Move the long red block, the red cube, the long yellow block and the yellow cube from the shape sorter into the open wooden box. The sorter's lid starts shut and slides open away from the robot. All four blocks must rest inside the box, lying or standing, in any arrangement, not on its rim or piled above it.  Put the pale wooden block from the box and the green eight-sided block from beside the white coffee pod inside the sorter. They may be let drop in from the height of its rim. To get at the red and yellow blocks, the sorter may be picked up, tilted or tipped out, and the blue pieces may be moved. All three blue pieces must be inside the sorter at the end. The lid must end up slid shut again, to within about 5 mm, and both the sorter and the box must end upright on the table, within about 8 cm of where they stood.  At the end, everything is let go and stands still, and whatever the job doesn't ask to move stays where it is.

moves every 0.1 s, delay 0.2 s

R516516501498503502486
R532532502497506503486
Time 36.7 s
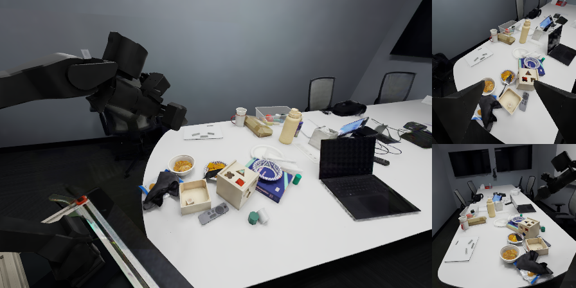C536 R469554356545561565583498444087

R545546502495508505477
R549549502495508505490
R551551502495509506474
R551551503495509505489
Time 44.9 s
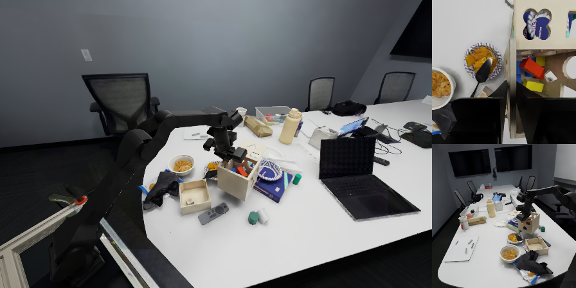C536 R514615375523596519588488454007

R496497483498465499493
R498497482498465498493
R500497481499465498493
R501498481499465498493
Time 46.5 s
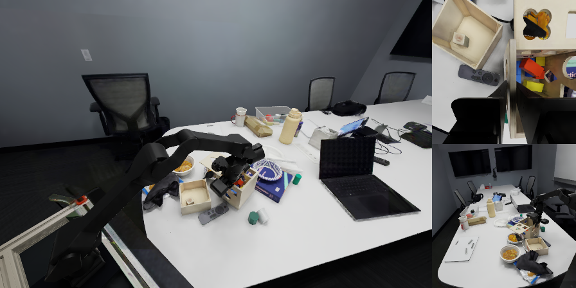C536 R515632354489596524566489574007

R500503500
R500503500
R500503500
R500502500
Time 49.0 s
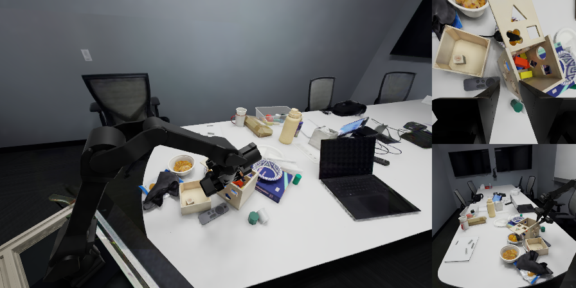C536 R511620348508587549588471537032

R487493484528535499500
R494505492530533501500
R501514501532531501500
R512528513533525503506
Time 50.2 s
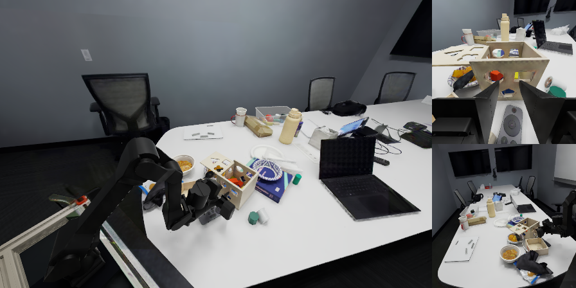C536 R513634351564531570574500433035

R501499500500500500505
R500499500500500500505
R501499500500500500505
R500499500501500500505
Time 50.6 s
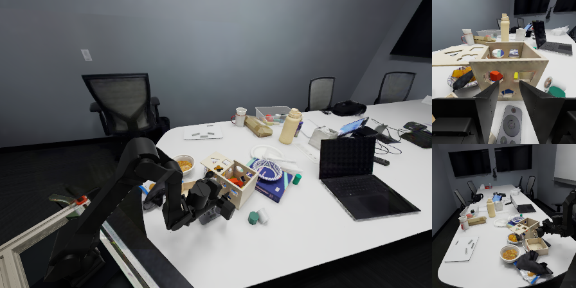C536 R513634350564531570574500433035

R500500500500500500505
R499500500500500500505
R500500500500500500505
R500500500500500500505
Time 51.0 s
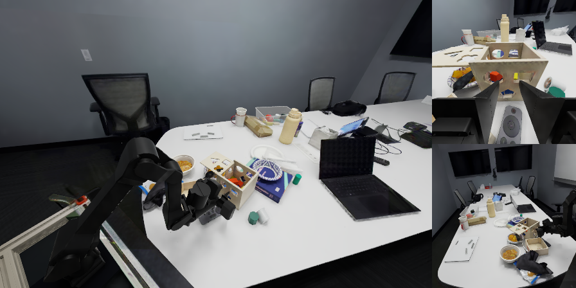C536 R513633350564531570574500433035

R500500501500500500505
R506503506500499500505
R512504512500498500505
R511504512500498500505
R508504509500499500505
R507503508500500500505
R507503508500500500505
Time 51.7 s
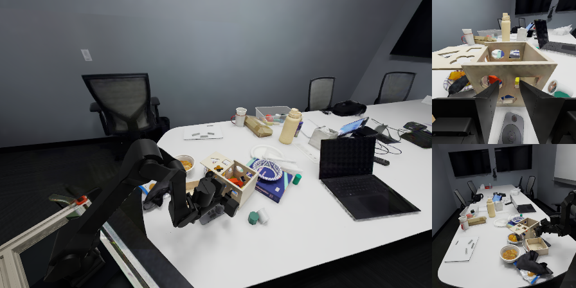C536 R517635354563531571575500434035

R506503508500500500505
R507503507500500500505
R505502504500500500505
R502501501500500500505
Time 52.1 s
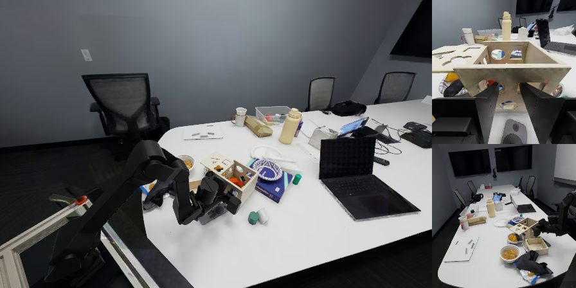C536 R519636357562531572576500434035

R500500500500500500465
R500500500500500500465
R500499501500500499475
R500500500500500500477
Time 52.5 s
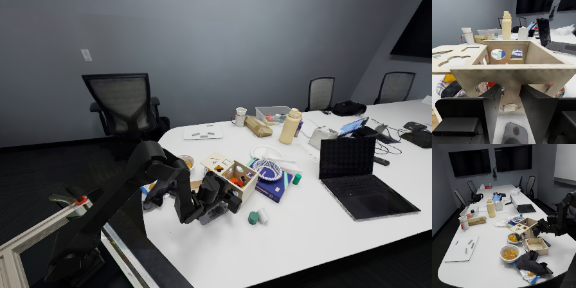C536 R520637358563531572576499434025

R500500500500500500477
R500500500500500500477
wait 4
R500484500
R501468500
R501457500499500501490
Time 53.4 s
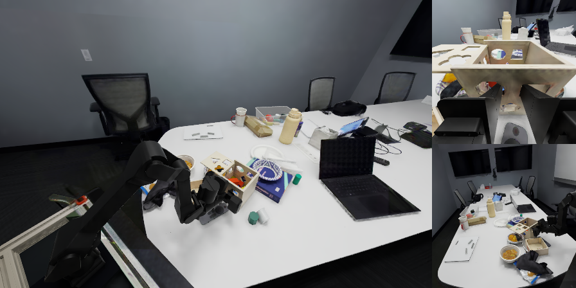C536 R520636358563531572575499434024

R501451501
R498450501500500502490
R496450500501501502490
R485454500506503508490
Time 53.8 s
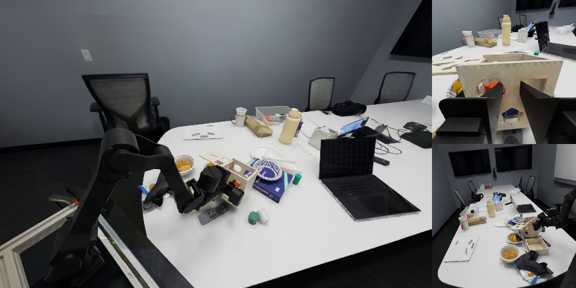C536 R520622358561535571575501434022

R476461499510505513490
R468465498514506517490
R466467498515507518490
R465468498515507519490
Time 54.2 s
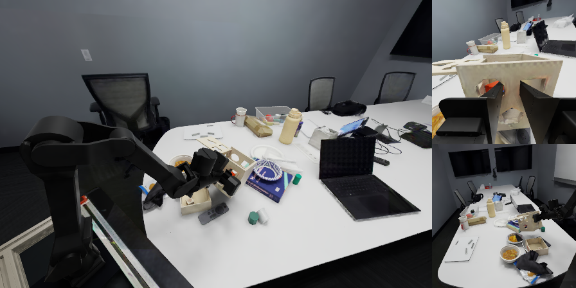C536 R513606357560538570570517431022

R465468498515507518490
R462470498516507519490
R460475498518508521490
R458488498519509523490
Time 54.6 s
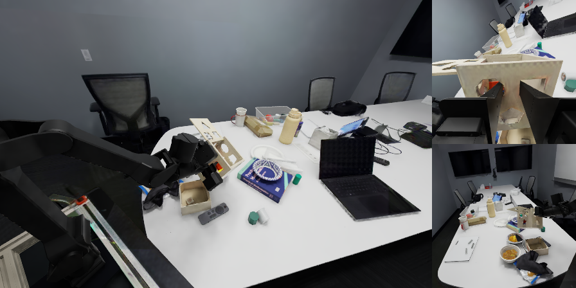C536 R499594356557541571554547430022

R457498498519509523490
R459512499517508522490
R462520499516507521490
R465525498516507519490
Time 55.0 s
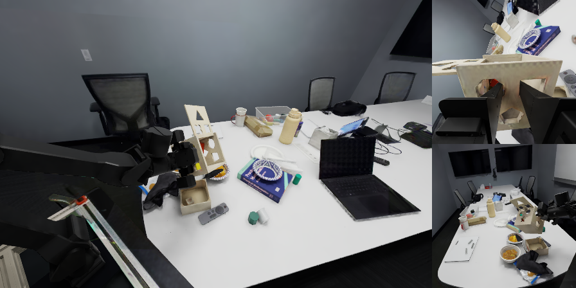C536 R482591355554543573524575438022

R466526499516507518490
R467527499515507518490
R467528499515508519490
R469526499514507517490
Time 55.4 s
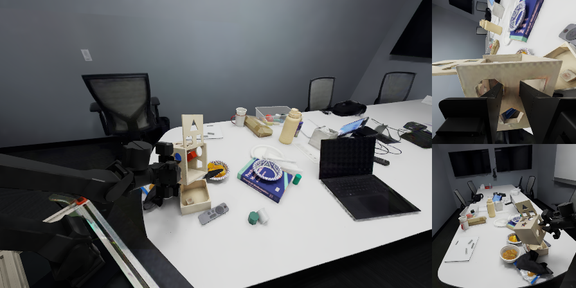C536 R467602353550543575495588453022

R471523500514506515490
R484512500508504509490
R495501500503501503490
R502496502
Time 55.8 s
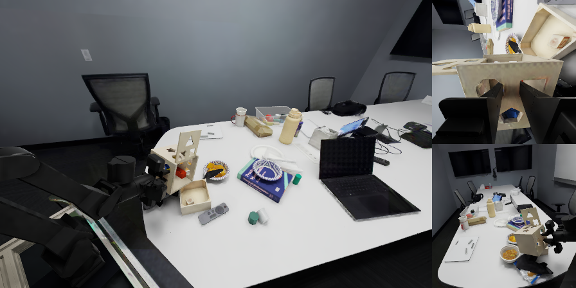C536 R455613352548542577471590469022

R501496502
R500496502
R501496502
R501497501
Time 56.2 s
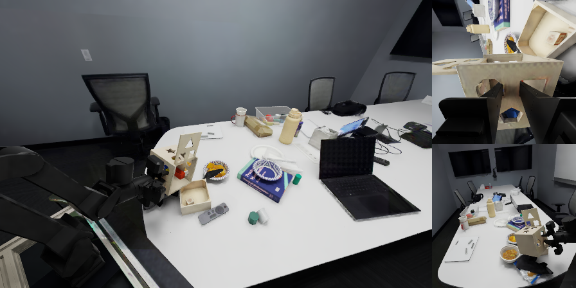C536 R454613351547543577469590469022

R500498501
hold
hold
hold
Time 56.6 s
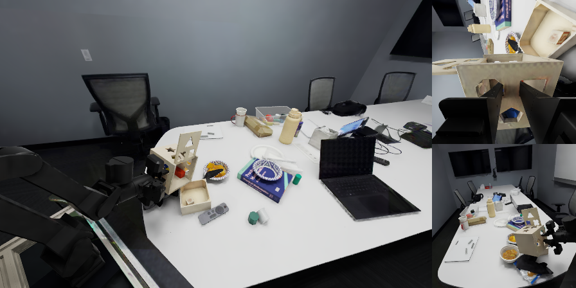C536 R455613352547542578470590470022

R506503497505504508490
R512506494509508516490
R515507492511510521490
R514507493511510521490
R511504496509508517490
R509500499508506513490
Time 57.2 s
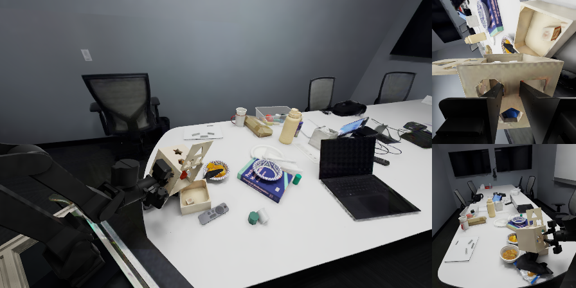C536 R460615349547544576444582487022

R506498501507504510490
R506498501506504509490
R506499502505504508490
R507499502505504508490
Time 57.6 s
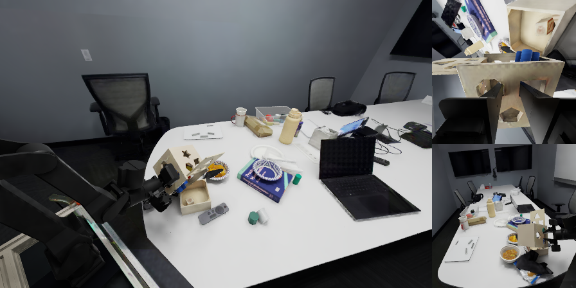C536 R463615349547544577433574498022

R507499502505504508490
R507498503506504508490
R508499503505504508490
R508501501505504509490
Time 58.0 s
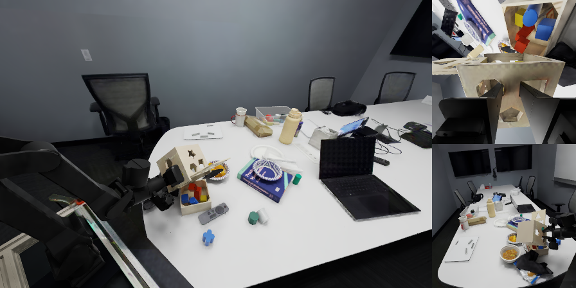C536 R466614350547544577425566508022

R508502500505504508490
R508502499505504508490
R510501497505504508490
R509502496505504509490
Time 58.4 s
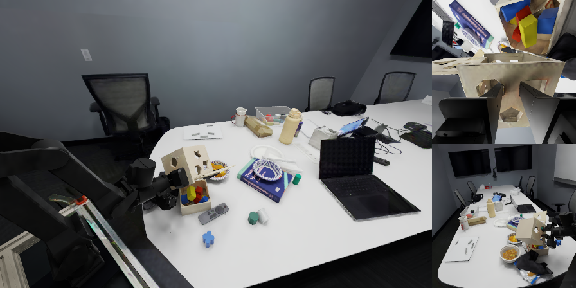C536 R469614351547543577419556518022

R508503494506505511490
R509501494507506512490
R509499493509506513490
R508498492509507514490
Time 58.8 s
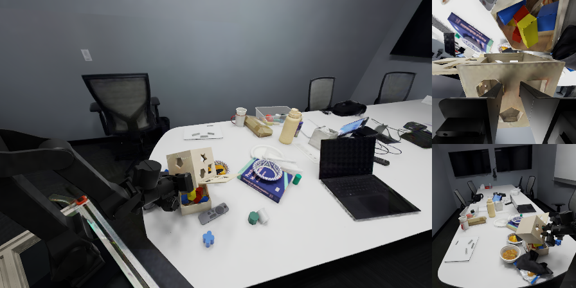C536 R473614350546543577414543528022

R507498491509507515490
R507497491509507514490
R504499495506504508490
R501500499502501503490
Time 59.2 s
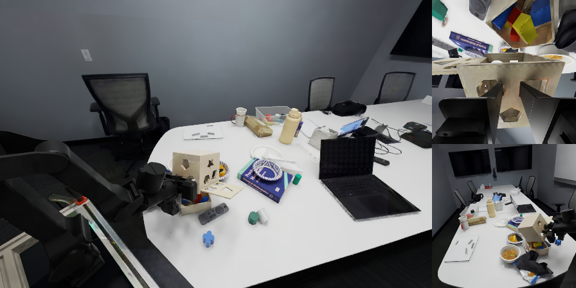C536 R476613346546543577411521541022

R499501500
hold
hold
hold
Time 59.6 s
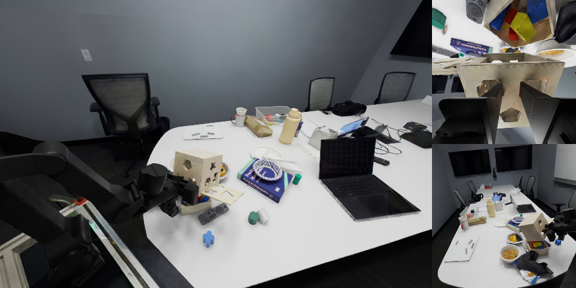C536 R477613346546543578411514544022

hold
R501485501494496491490
R503469501488492483490
R513464505478488474490
R522469507472487471490
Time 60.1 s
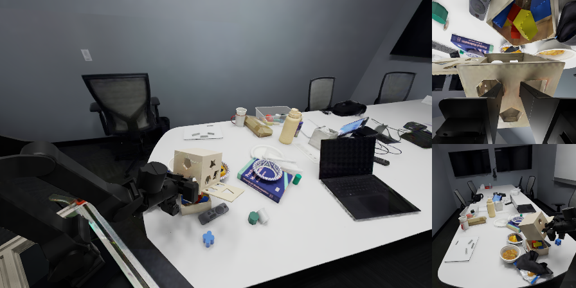C536 R478609346546543578411523540022

R530471509468486468490
R532473510466486468490
R533477511466486468490
R532480511466486467490
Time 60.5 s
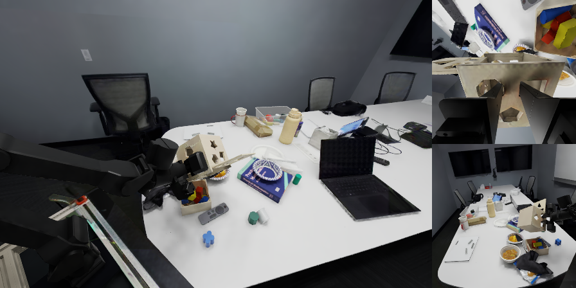C536 R487597349550551570425566505022

R532488510467485466490
R532492510468484466490
R531500510469483466490
R531504510470483466490
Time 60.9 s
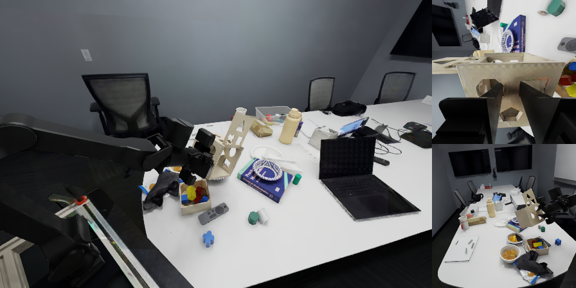C536 R499591354560554559467584457022

R530512510470482466490
R529516510470481465490
R529519510471480465490
R529520510471480466490
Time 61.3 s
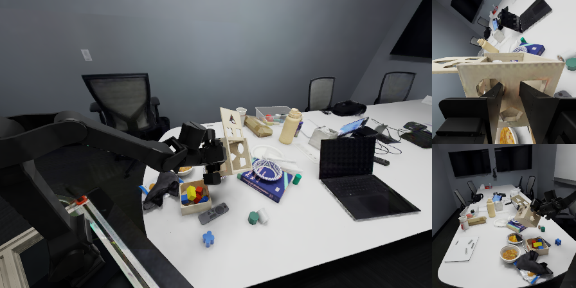C536 R511594359568545557521563425022

R527526509474482467490
R525534507476483468490
R513542503487489479490
R503547498497496489490
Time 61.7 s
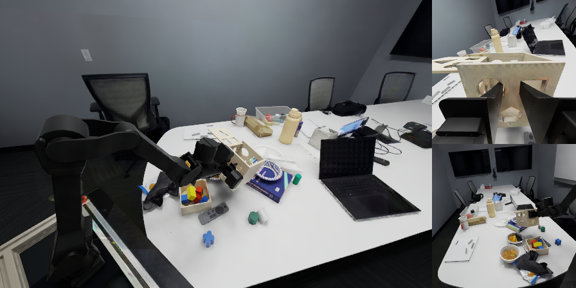C536 R523607363570533564566507425022

R497547496503500496490
R496543496504500496490
R497532497503500497490
R498523498
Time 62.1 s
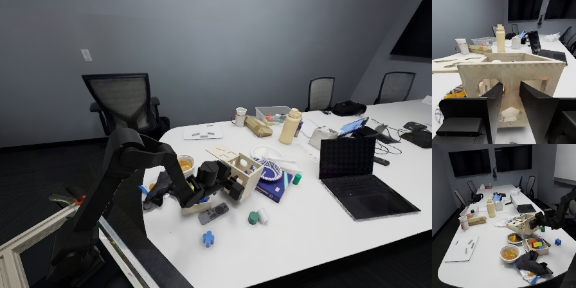C536 R523625362570525567569499428022

R497515497500500500515
R495511495499500501515
R493512493498500502515
R493514492498500503500
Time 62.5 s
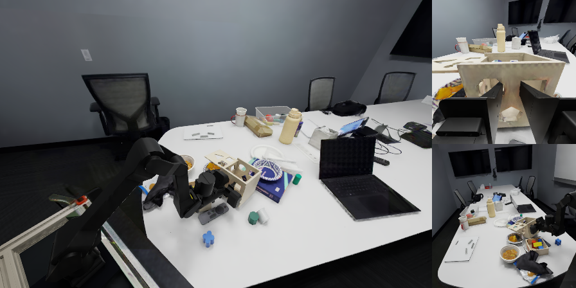C536 R522631361571522567569499428028

R493514493498500503500
R493514493498500502500
R495509496
R498505498
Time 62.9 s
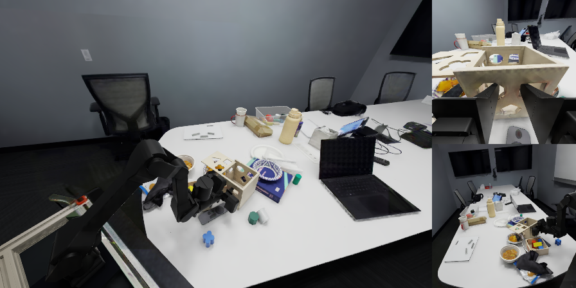C536 R520635358570526566569499428034

R499503498
R499503499
R499503499
R499503499
R499503499
R499502499
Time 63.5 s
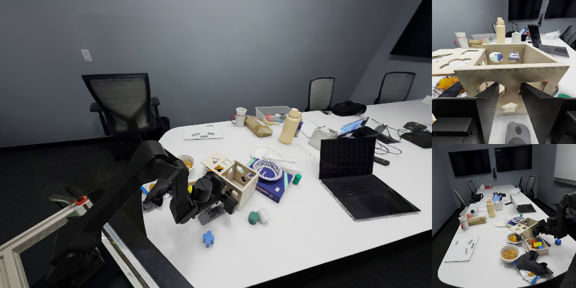C536 R519636358570526567569499428034

R499502499
hold
hold
R493498493
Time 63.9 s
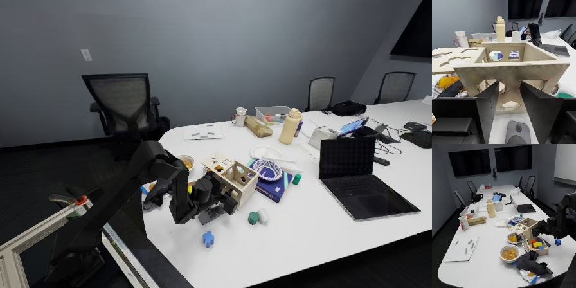C536 R519636357570526567569499428034

R485496486
R480494482499500501500
R479493483498500502500
R472494491491499512500
R465494498484497521500
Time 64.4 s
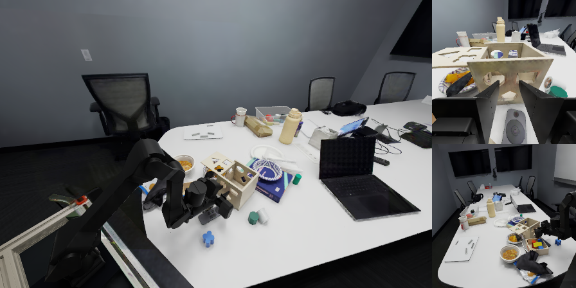C536 R512634351570528566569499428034

R461496502479496526505
R462497502478497526505
R462499503476497525515
R462500503475497524515
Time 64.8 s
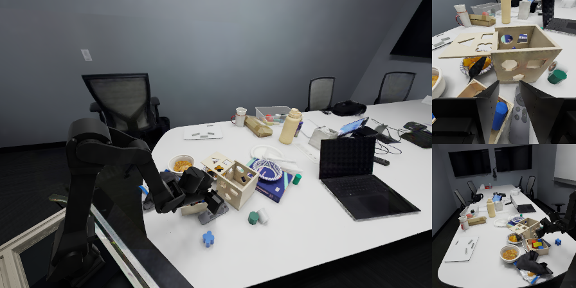C536 R499632350555559559572502431034

R462502503474496522525
R462505502474496521518
R467505501477496518523
R473504501480497515512
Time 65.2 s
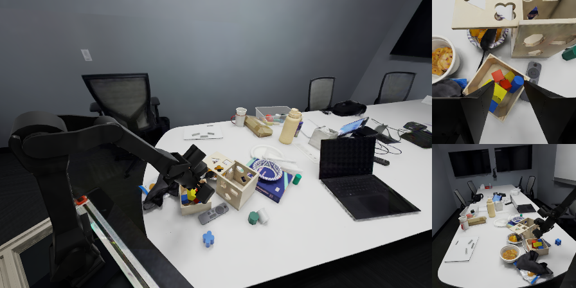C536 R484633351529590533575500434057

R486502501489498509511
R496500501497499503500
hold
hold
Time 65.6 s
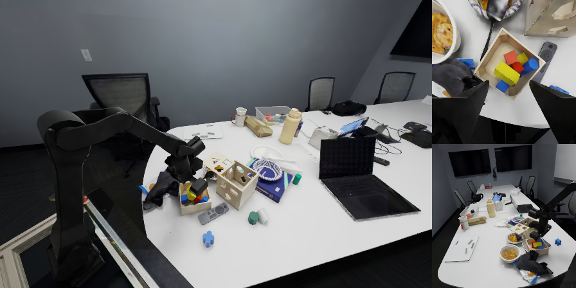C536 R475634351512599512578498437072

hold
hold
R502502494497500502460
R504504487495500504460
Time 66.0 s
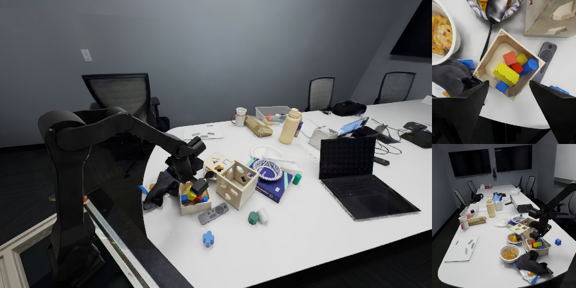C536 R475634351512598512578498437072

R505505484494500505460
R504505485494500505460
R504506486494500505480
R505508486494500505500
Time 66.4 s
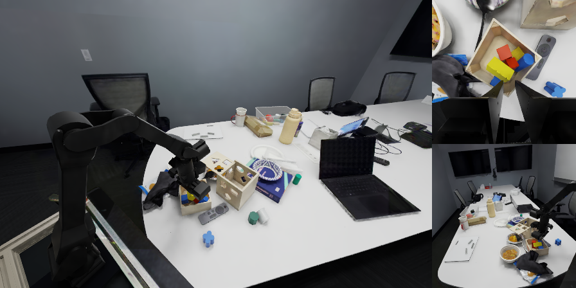C536 R477635346507600506578498437010

R504514491496500503500
R501520496
R499520504
R499518507
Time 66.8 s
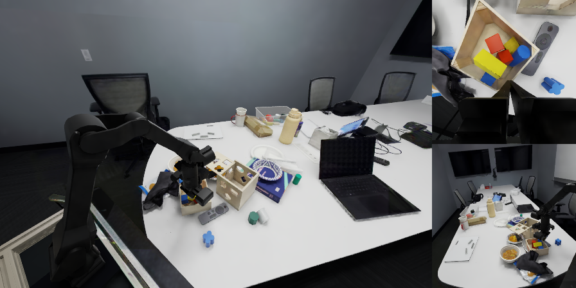C536 R478640342501600500578499437000

R497510514
R496502519
R495499521
R495499520
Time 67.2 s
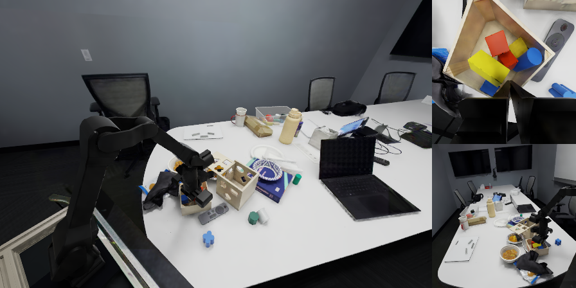C536 R477645346501600499578499438000

R498487510500501500514
R500474501500502500506
R499474496502514497522
R497480497505525494515
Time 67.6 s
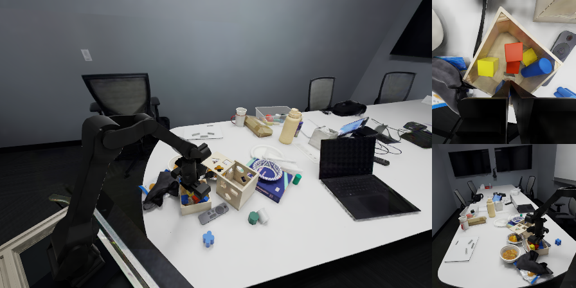C536 R475642351501600499578499437004

R495489497506532493535
R495493497505532493524
R496496497504529493531
R497496497504525494517
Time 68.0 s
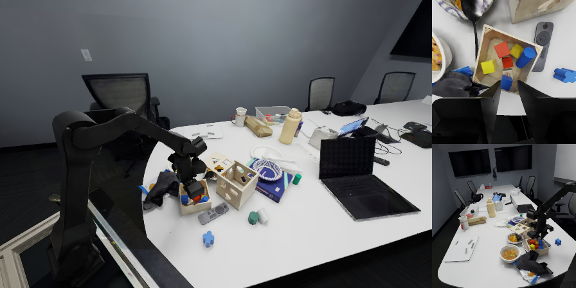C536 R474635350509600503552497415036

R498498498503514497513
R499499500501505499500
hold
hold
